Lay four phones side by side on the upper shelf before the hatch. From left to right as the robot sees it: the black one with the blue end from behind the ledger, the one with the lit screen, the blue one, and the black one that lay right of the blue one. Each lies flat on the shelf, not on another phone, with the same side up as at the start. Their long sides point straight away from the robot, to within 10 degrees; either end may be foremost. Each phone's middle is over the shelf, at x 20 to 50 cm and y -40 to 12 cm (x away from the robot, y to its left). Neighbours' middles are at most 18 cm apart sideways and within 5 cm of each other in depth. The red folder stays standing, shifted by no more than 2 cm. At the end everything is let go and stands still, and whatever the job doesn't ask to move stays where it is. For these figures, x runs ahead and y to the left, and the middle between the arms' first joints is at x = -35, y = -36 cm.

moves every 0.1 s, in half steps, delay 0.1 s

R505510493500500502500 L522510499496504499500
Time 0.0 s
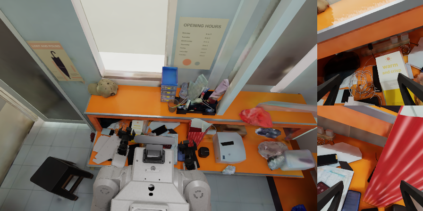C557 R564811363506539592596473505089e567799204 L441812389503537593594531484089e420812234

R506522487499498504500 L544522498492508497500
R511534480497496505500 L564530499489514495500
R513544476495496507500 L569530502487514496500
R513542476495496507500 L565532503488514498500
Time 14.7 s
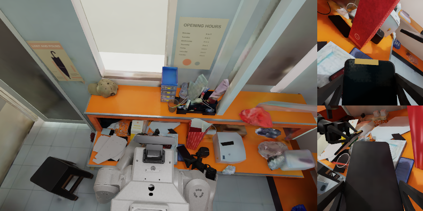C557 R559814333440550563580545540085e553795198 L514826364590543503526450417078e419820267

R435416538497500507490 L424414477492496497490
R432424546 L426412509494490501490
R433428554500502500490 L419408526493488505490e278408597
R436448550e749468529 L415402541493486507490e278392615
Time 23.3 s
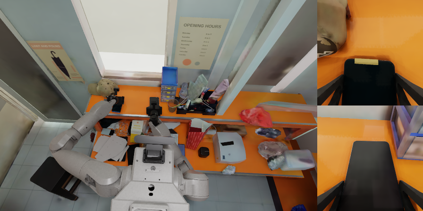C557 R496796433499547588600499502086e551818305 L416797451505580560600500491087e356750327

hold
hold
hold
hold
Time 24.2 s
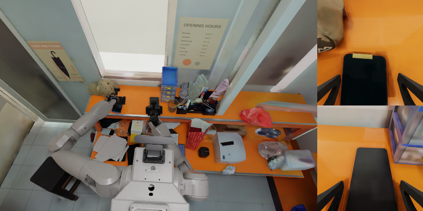C557 R496786428496542591600499505088e552818302 L422789446508579561599499488089e354748325

R536504438499492494500 L546486441506510499500e480478477
R534508439497490494500 L548498441504510499500e483480478
R538504438499492494500 L548496441504512499500
R526506458499494496500 L529484465506508499500
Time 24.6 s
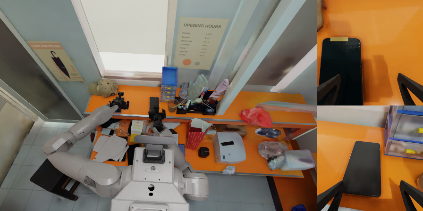C557 R503785417493542590599495510088e559820294 L432790434514578562598498480089e351745321

R526506458499494496500 L529486465506506501500
R529506449497492494500 L538492454506508499500
R536500438499490494500 L550494442506512499500
R532504457499494494500 L538500454502508500500
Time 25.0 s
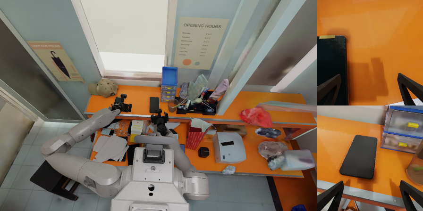C557 R508784408488542590598493516088e569820288 L440786426518574565597498474089e349744319

R528510458499494494500 L532500459502506500500
R527508450499492496500 L540500452504508499500
R534500439499490496500 L550500440504512499500
R528510454497494494500 L538502454502508500500
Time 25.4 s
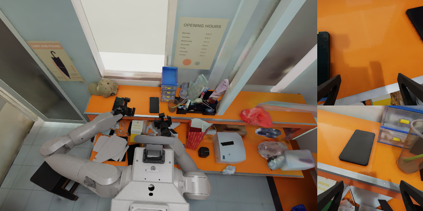C557 R513784398485542590597489521088e581818282 L448785418523572566595498469089e349744317

R528514458499496496500 L535506461502506500500
R531516451500494498500 L542506457502508502500
R534518439500494498500 L555510446500512502500
R532522457497498494500e571468463 L546508455498510500500
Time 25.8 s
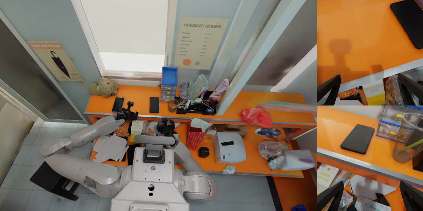C557 R519786389482542589596488525088e593814274 L455786410525571565593500464089e349746317

R527526460e568466466 L545512461498508500500
R532524459 L551516458496508503500
R535530446500498498500 L561524449494512503500
R526534456495496497500 L553516458496510501500
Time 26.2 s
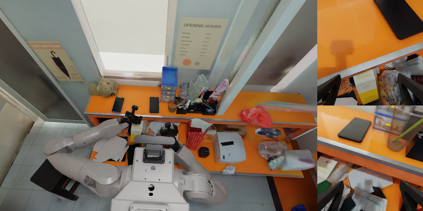C557 R524789382482542589596487525088e605808265 L464788402528573563591500459089e352749320

R525538464496500499500 L547520465494508503500
R531538465 L549526465491508505500
R532550455498504500500 L562534457489510506500
R523546462 L550524467492508503500e525510535
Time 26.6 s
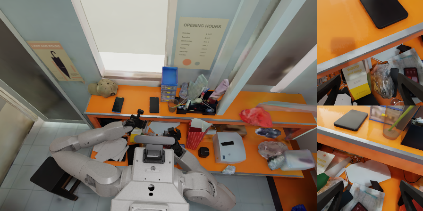C557 R530796375484542589596487524088e613802256 L473793396528577558589501454089e356753325

R522546469496504501500 L546526471492508503500e526506537
R524546472498506502500 L547524475491508505500
R530560467498508502500e502478431 L557524478491508507500
R522554473496506501500e494488442 L550518481493508505500e531444574
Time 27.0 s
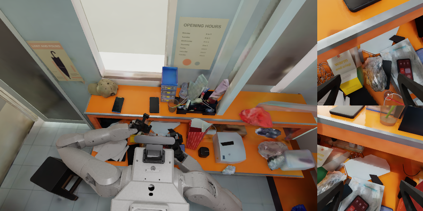C557 R534803370486542590597487521088e617796247 L482800389529582550586500449089e361754333

R520554471494506503500 L548526481491506507500e537422588
R521552475497508505500 L554530484489506510500e553414603
R524562470497508505500e490486445 L570540478486508512500e575414616
R521554475496506501500e485492454 L563538477488510512500e571428603
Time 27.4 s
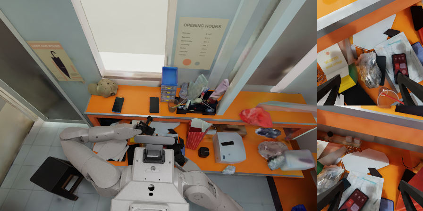C557 R539813366489542590598490517088e617794238 L488804385528585544585499447089e367748343

R518552473496508503500 L565548472486510512500e581438599
R518552473497508505500 L567552472486510514500e588450594
R526560472497508505500 L569552474486510512500e593468586
R521552475496506503500e489490463 L554534482491508507500e569486557
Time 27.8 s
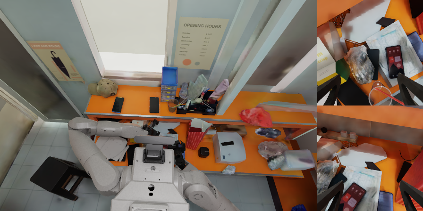C557 R542822362493543590599493511088e615791230 L498814379524591534582500443089e378741356

R519548477498506502500e482494462 L544536484493508507500
R521552475499510504500 L535548477491506507500
R524564468497510505500 L536562473487506510500
R519552475496506503500 L532544473491506505500
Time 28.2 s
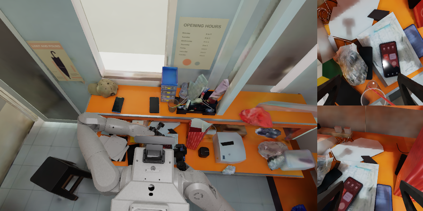C557 R547831358497543590600495506088e613790224 L505823376521594527580500440089e389742364

R519548477496506503494 L527548474493504505500
R521550479498508502494 L519560477491502507500
R527560476499508504500 L520574473489504510500
R519552477496506503500 L521552475493504507500
